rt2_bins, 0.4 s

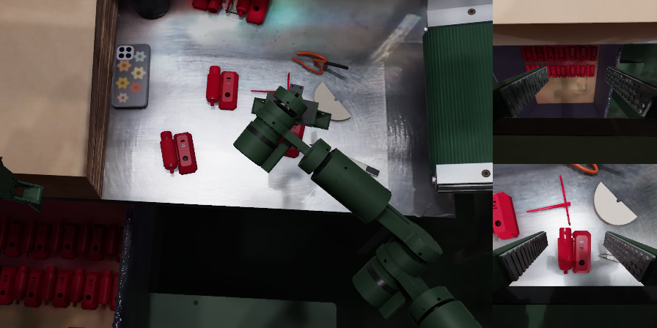R 563 -97 46, 35 -7 -94, -18 -98 0, 85. L 325 426 103, -2 -2 -100, -1 -100 2, 85. Camera 68 -27 1157, 33 2 -95, 5 -100 0

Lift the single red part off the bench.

0 128 128 119 128 131 128 0 128 128 128 128 128 128 0
